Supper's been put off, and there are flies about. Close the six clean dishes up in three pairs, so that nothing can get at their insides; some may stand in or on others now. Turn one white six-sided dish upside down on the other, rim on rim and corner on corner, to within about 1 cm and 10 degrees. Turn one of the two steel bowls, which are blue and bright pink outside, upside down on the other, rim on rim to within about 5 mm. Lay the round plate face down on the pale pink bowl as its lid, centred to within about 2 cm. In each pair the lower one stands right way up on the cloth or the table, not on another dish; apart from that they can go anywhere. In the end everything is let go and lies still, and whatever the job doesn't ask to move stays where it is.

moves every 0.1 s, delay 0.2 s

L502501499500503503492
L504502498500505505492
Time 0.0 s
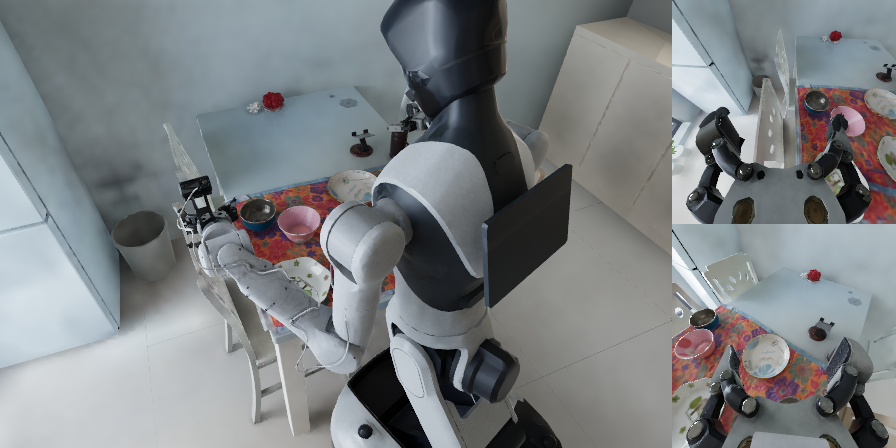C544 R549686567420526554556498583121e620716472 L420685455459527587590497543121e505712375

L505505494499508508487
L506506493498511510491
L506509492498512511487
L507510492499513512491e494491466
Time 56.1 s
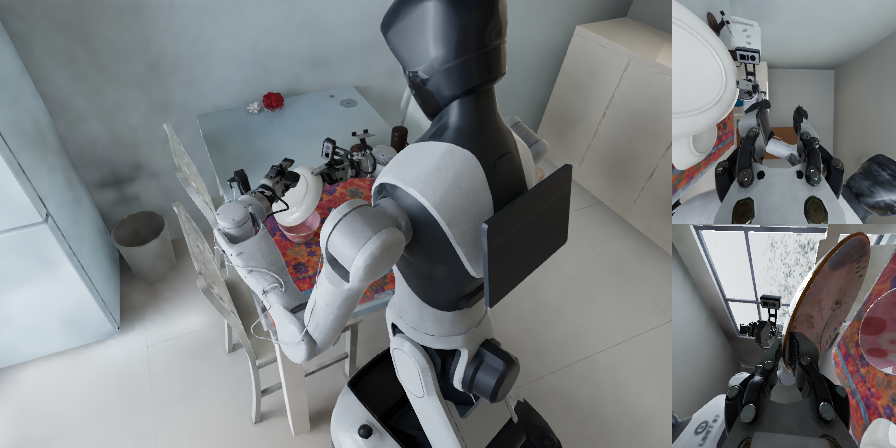C544 R482704514409486460486599499007e601712491 L472681494547495588493400498030e487708378

R497502498497499504493
R498499500498500503493
R499496500
R499495500
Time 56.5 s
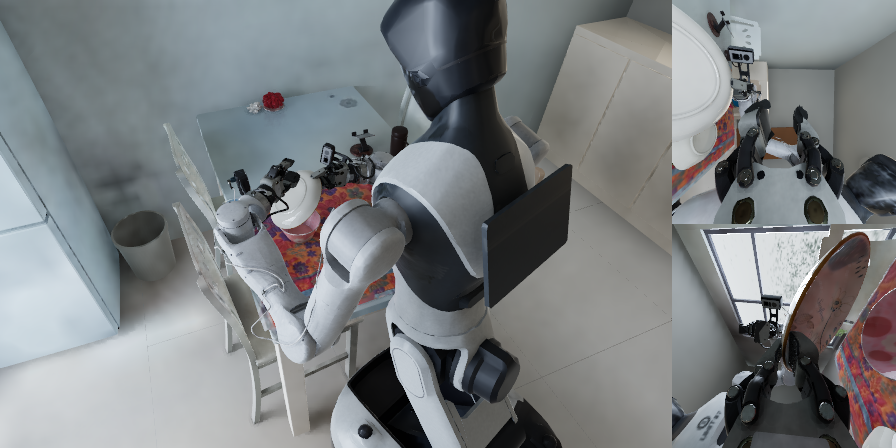C544 R481707514410481460482598494007e599712490 L472681494547495588493400498030e487708378

R499495500
R499495500
R500495500
R500496500
R500498500
hold
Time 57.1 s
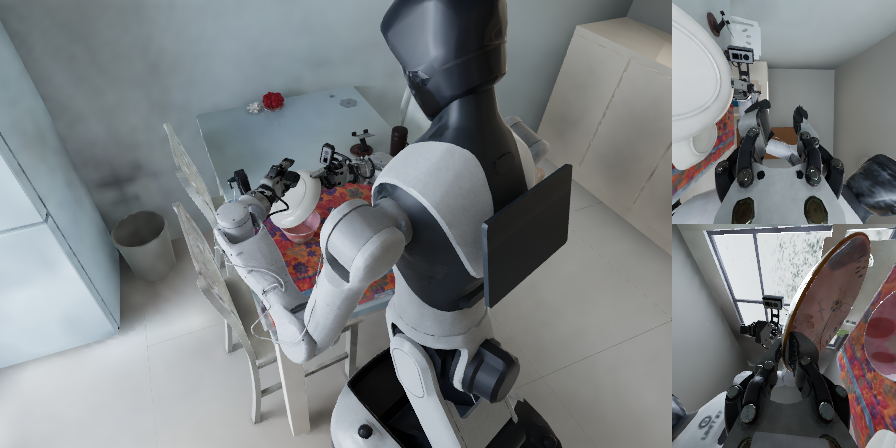C544 R481706513411480460481598493007e599712489 L472681494547495588493400498030e487708378

hold
R501503500
R502507500499499500493
R502515499
R502519499499498500493
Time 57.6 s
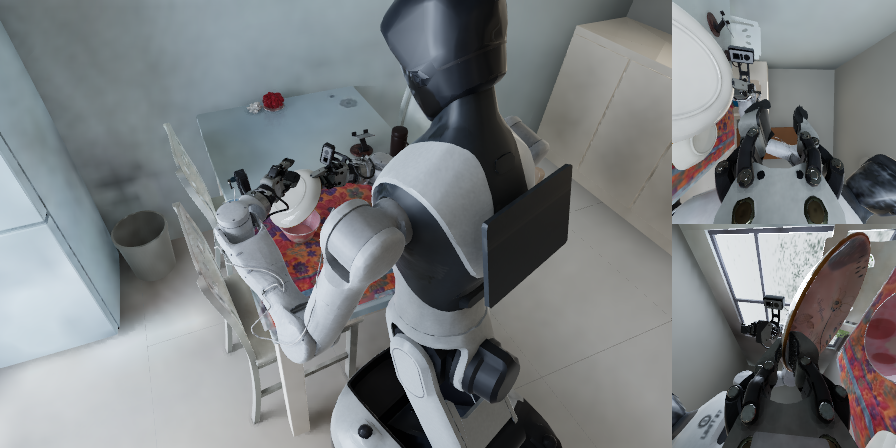C544 R481706514411479460480598493007e599712489 L472681494547495588493400498030e487708378

R501523499
R500524500
R501524500
R502523500
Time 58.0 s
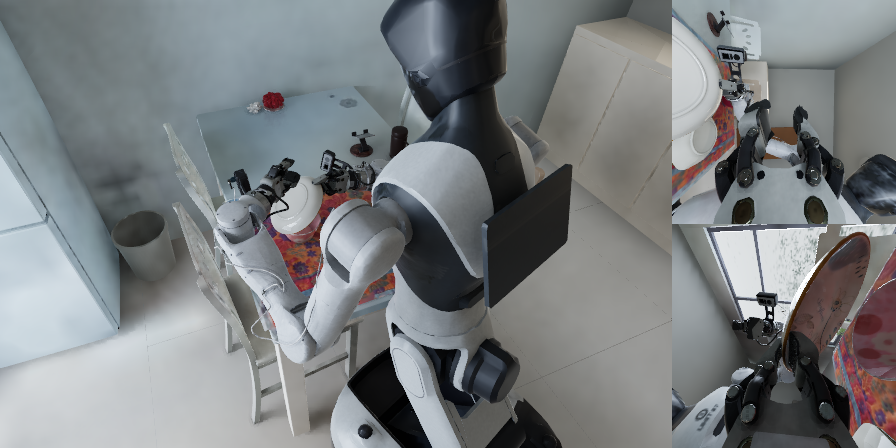C544 R482714514412478459480598492007e597712490 L472681494547495588493400498030e487708378

R502519500
R502515500
R502510500
R501507500e503498506
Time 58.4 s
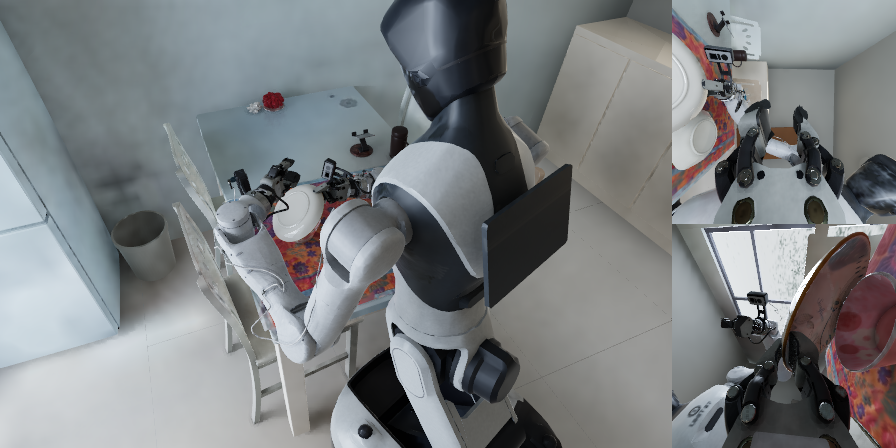C544 R483722514411479459480598492007e595711490 L472681494547495588493400498030e487708378

R502504500500500499514e504498507
R503506500
R505508501500499498510
R507511501500498497500
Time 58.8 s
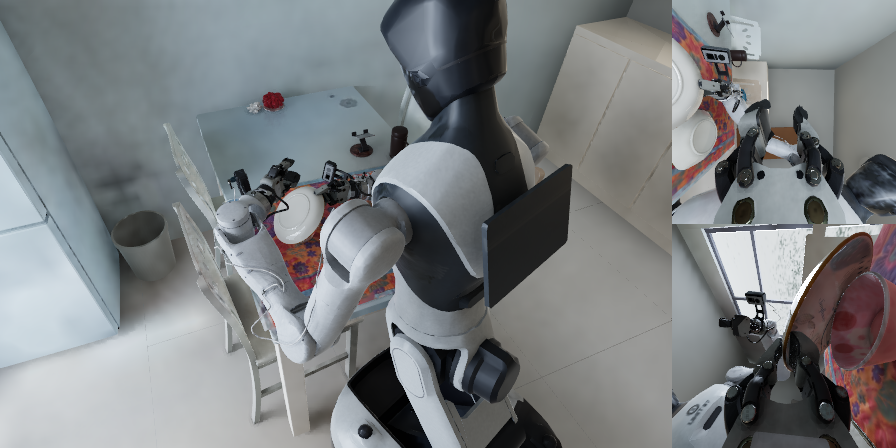C544 R483724514412478459480598492013e595711492 L472681494547495588493400498030e487708378

R507511502502499496509
R506510502503500494509
R505511502503500493514
R506512501503499492510e515498508
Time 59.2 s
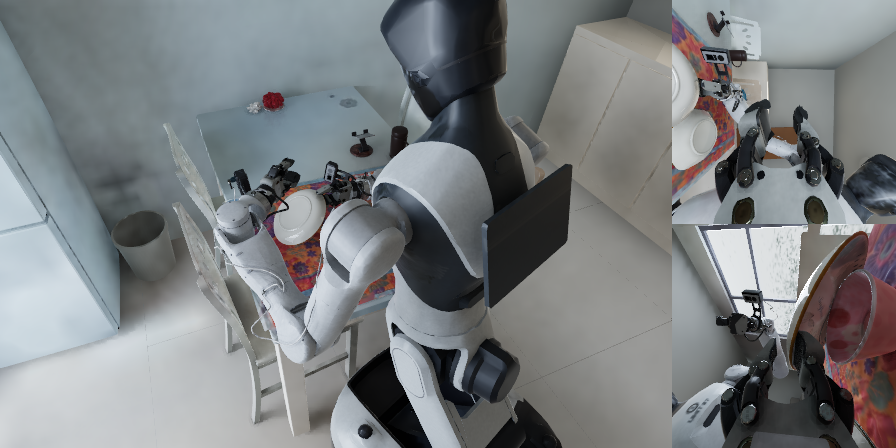C544 R485726515411482457483598493025e597710493 L472681494547495588493400498030e487708378

R505513500504500490515e516497508
R505514500505500490511
R505516499505499490515
R504520499505499488510
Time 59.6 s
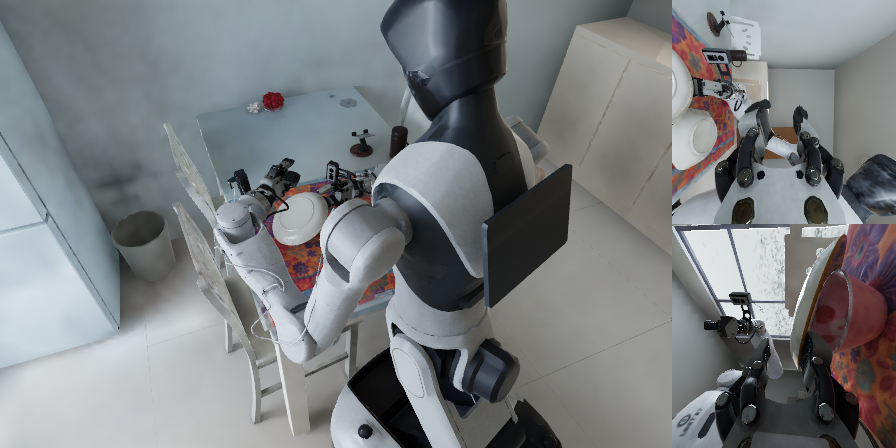C544 R486729516410494457494600498043e601710495 L472681494547495588493400498030e487708378

R502520499505500488512
R501519499505500488508
R501519498505500488509
R500518498506500489505
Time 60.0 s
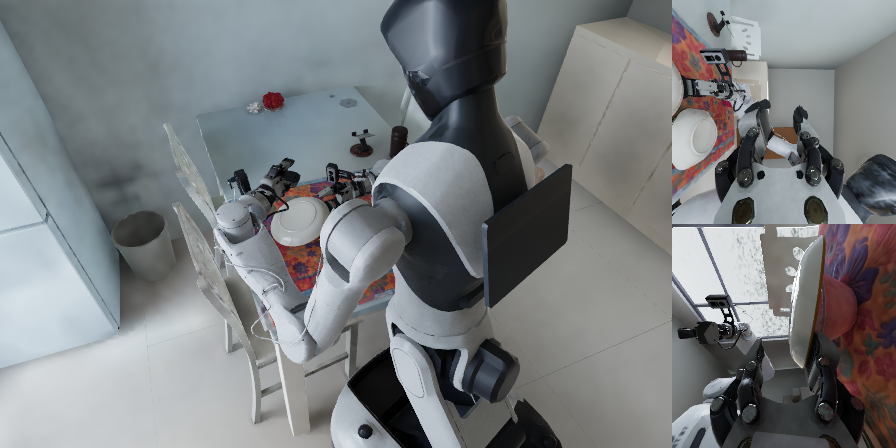C544 R486736516410511457510599505060e604709497 L472681494547495588493400498030e487708378

R499518498505499491506
R499516498504499492500
R500513499502500494500
R500511499502500496500
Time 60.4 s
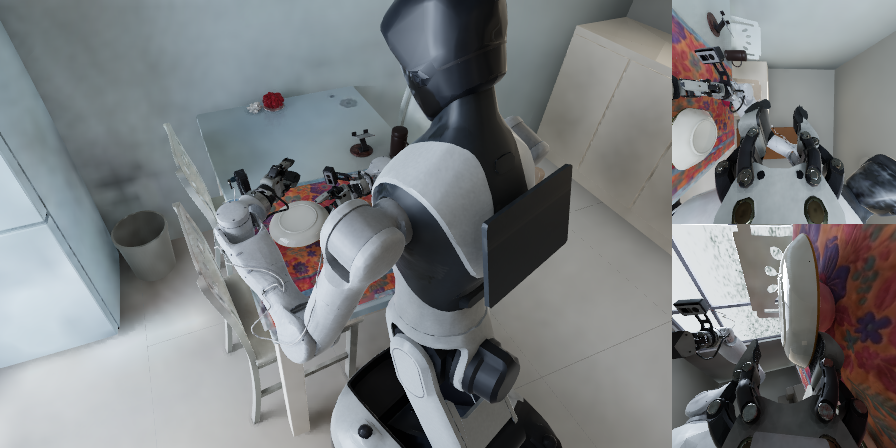C544 R486742515413526458523597512068e605708499 L472681494547495588493400498030e487708378

R500512499502500496500
R500511499501500496500
R500510499501500496500
R500510499502500496500
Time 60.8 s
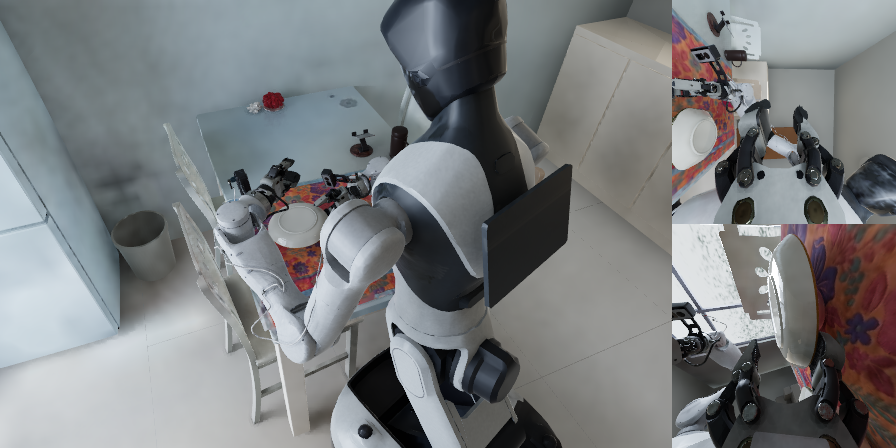C544 R485745515414531459528595514070e604708499 L472681494547495588493400498030e487708378

R500511498502500496500
R501509498
R502506499
R502506500
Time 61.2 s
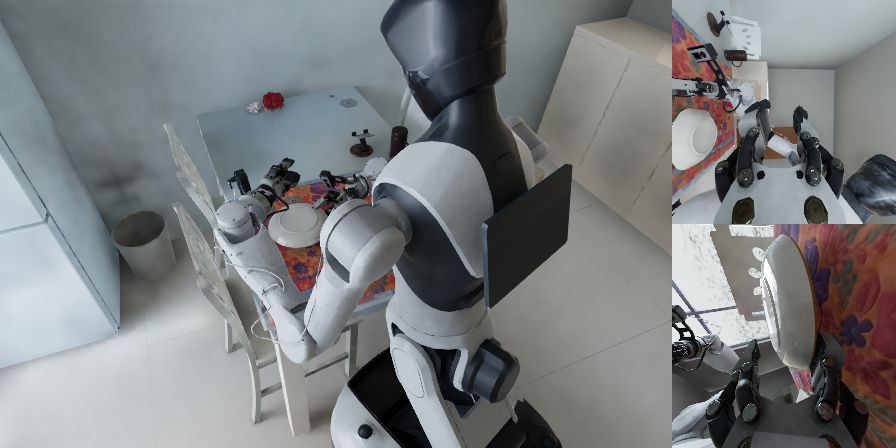C544 R484747515415535460531594516070e603708499 L472681494547495588493400498030e487708378

R502506500
R502504500
R501502500
R501502500
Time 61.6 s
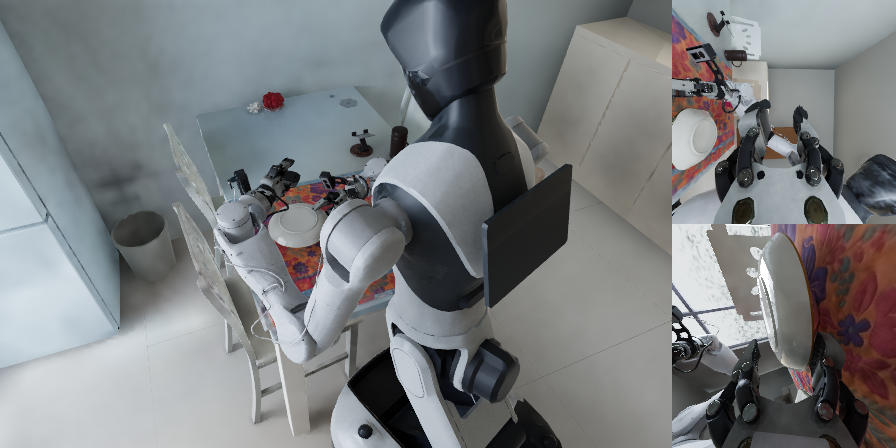C544 R484748515416536460532593516070e603708499 L472681494547495588493400498030e487708378

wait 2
R505501502
R508501503
R513500505
R517500507
R518497508
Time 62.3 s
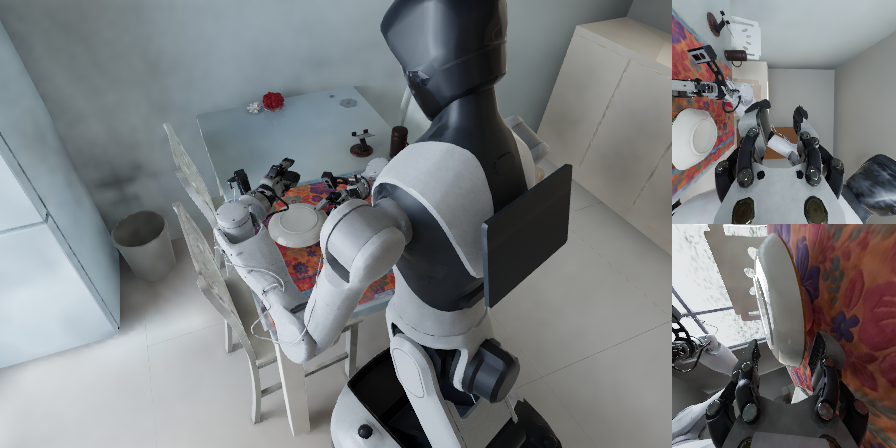C544 R487749516416536460533593516070e605707500 L472681494547495588493400498030e487708378

R517494507499500499500
R513485505500500498500
R510478505501500498500
R506470503501499499506
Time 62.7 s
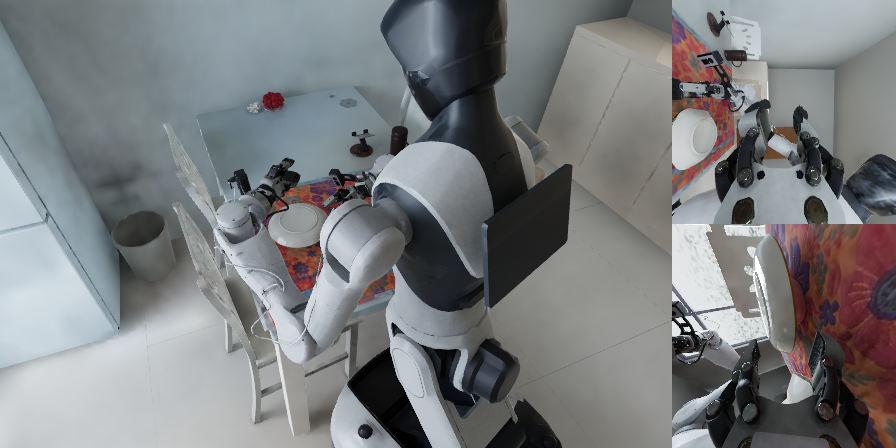C544 R493747518416537460534593516070e610707501 L472681494547495588493400498030e487708378

R504468502501499498506
R502467501501500499508
R500467501501500501505
R500474500
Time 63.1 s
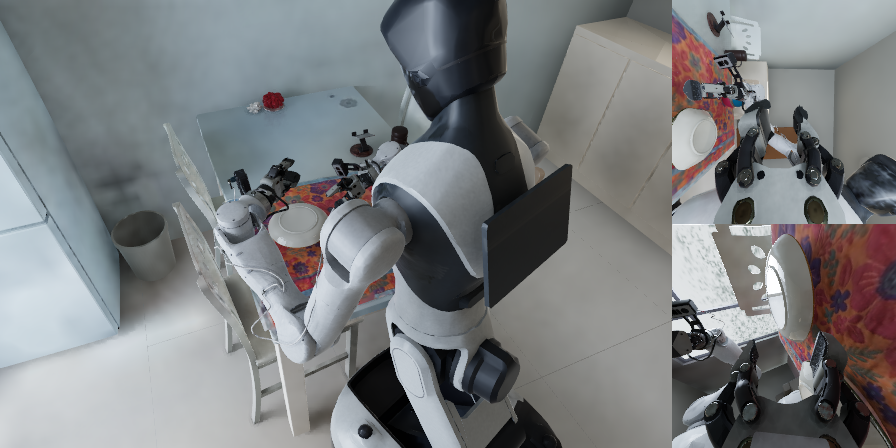C544 R496737519418541460537591517075e615705503 L472681494547495588493400498030e487708378

R500480501e499501499
R500488501e498502498
R499495499
R500499498
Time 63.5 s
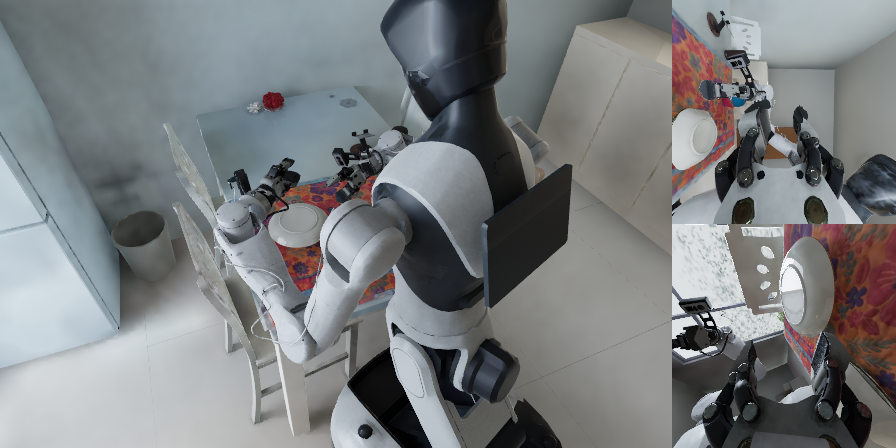C544 R496728520418541460537591518079e616704504 L472681494547495588493400498030e487708378

hold
hold
hold
hold
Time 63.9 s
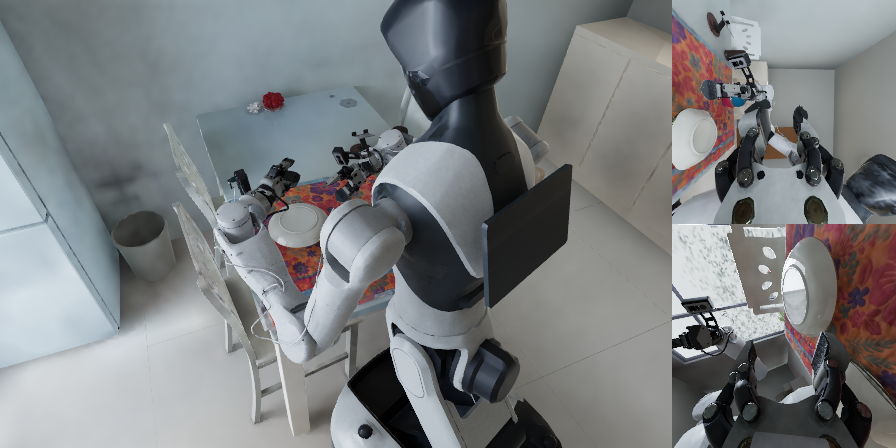C544 R496727520418541460537591518079e616704504 L472681494547495588493400498030e487708378

hold
hold
hold
hold
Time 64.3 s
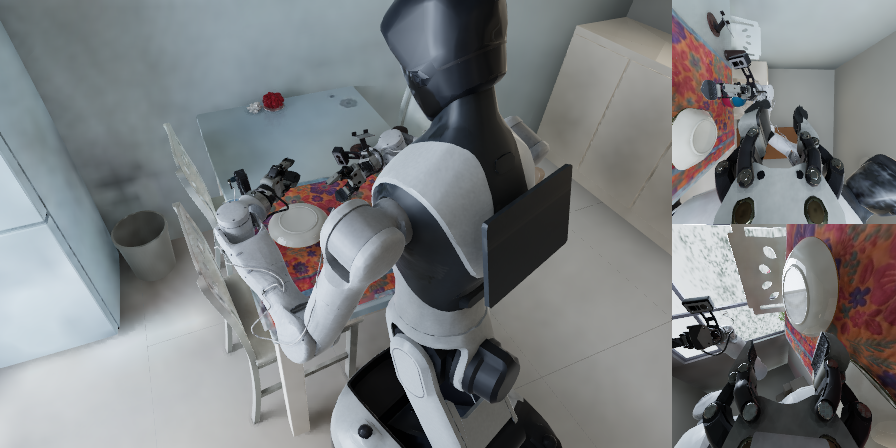C544 R496727520418541460537591517079e616704503 L472681494547495588493400498030e487708378

hold
hold
hold
hold
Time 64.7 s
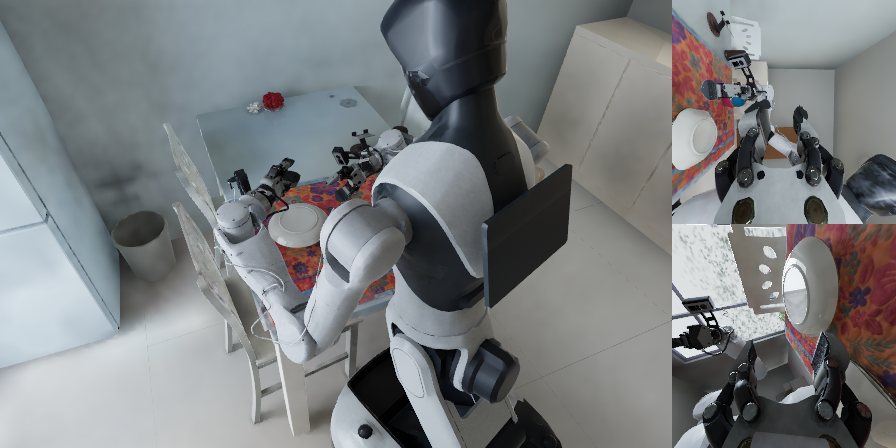C544 R496727520418540460537591517079e616704503 L472681494547495588493400498030e487708378

hold
hold
hold
hold
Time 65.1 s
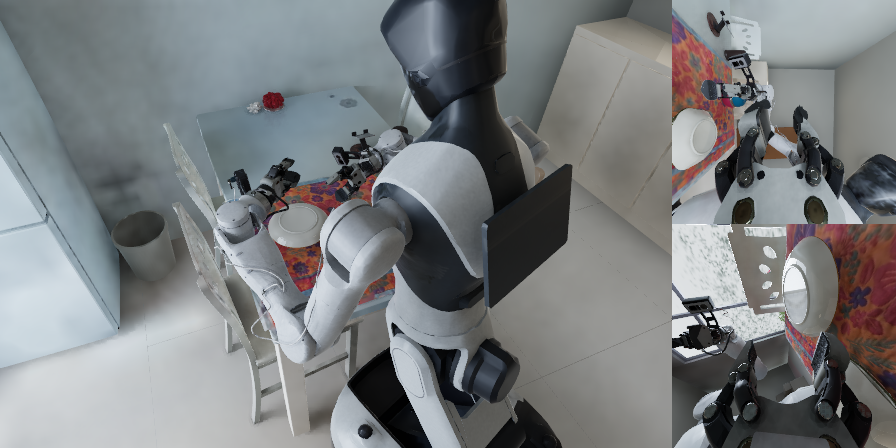C544 R496727520418540460537591517079e616704503 L472681494547495588493400498030e487708378

done
